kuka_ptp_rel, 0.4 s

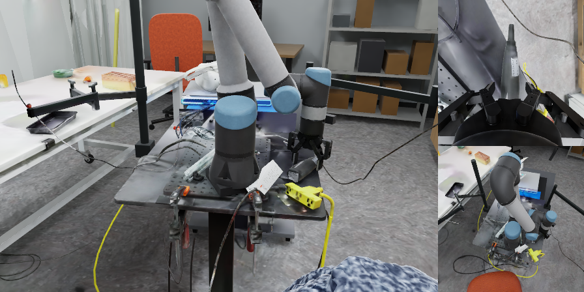R joints -296 -99 158 -146 -94 -58, 8 -253 10, -4 6 -100, -84 -54 0, 72. Camera -928 379 534, 87 -31 -39, -34 -94 0

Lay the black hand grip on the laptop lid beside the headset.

PTP_REL {A1 -0.03, A2 -0.30, A3 0.08, A4 0.00, A5 0.00, A6 -0.09}
GRIP(29.3)
